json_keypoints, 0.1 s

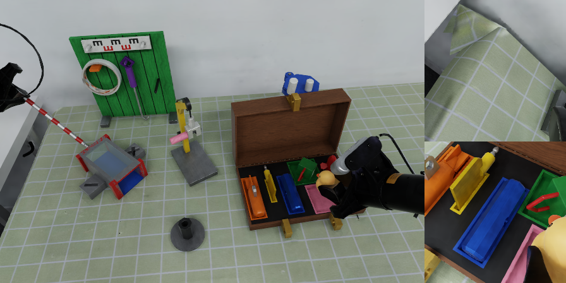R 347 -178 72, 56 44 -70, 62 -78 0, 37. L 560 488 156, 68 -11 -72, 45 -72 54, 10. Camera 18 34 588, 66 3 -75, -1 -100 -5
{"right": {"points": [279.9, -231.1, 155.9, 329.4, -155.6, 71.9, 364.9, -200.5, 72.0]}, "left": {"points": [477.9, 500.9, 242.8, 566.9, 476.8, 164.5, 553.4, 498.5, 148.3]}}

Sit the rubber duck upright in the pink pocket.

{"right": {"points": [281.3, -232.6, 143.3, 331.8, -158.7, 59.1, 364.8, -200.8, 58.9]}, "left": {"points": [477.9, 500.9, 242.8, 564.6, 480.5, 161.7, 555.7, 494.9, 151.0]}}
